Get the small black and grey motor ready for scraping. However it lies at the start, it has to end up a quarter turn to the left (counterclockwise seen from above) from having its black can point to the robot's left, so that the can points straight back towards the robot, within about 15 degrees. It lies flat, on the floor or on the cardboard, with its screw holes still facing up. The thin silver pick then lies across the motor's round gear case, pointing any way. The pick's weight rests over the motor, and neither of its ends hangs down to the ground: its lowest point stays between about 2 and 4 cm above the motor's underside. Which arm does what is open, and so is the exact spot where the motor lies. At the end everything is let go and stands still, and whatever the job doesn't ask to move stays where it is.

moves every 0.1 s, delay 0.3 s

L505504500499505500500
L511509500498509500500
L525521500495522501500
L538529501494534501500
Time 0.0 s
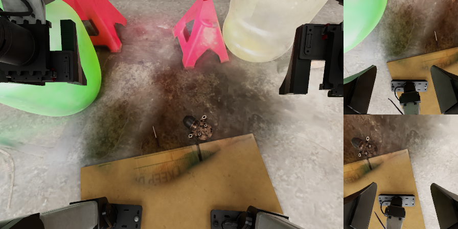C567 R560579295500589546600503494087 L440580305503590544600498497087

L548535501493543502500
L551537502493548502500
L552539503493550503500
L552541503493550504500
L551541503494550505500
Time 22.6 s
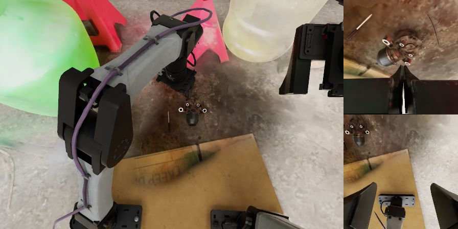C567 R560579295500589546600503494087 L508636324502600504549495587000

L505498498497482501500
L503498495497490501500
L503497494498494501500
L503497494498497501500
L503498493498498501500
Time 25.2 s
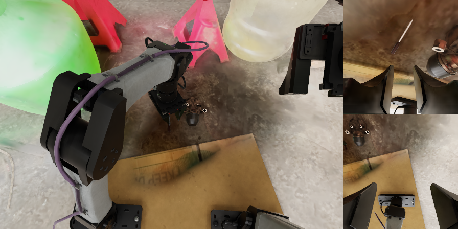C567 R560579295500589546600503494087 L494647305495600492591507541031

L499492505506512495500
L500491504506508496500
L500491504506506496500
L501491503505505496500
L501492504505504496500
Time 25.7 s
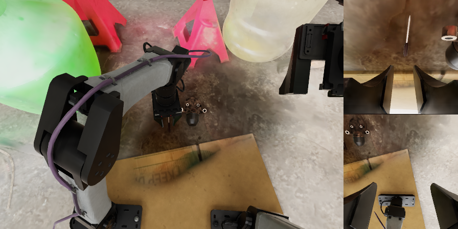C567 R560579295500589546600503494087 L491648304496600494599505511031

L502496503503502497500
hold
L501502499
L501501499
hold
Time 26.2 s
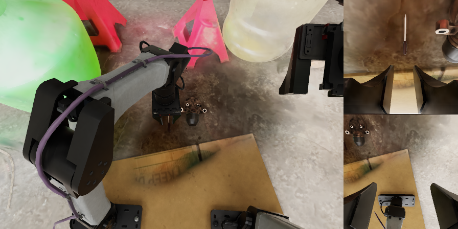C567 R560579295500589546600503494087 L491645305499600500600501506031

hold
L501509499
L502518500
L502525500
L503529501
L503529501
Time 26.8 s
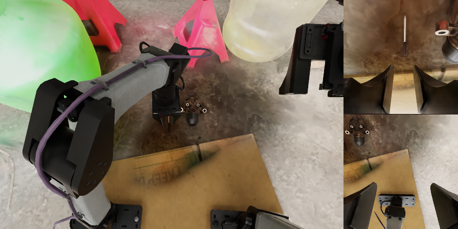C567 R560579295500589546600503494087 L491646305499600500600501506031

L502529501
L501526500
L501524500
L501519499
L501515499497499501500
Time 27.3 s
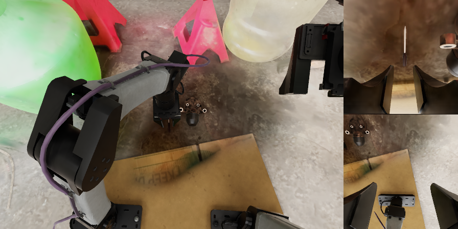C567 R560579295500589546600503494087 L492653305500600501600500506031

L500513498497499501500
L500512497497499502500
L500512497497499502500
L499512496497499502500
L499510497497499501500
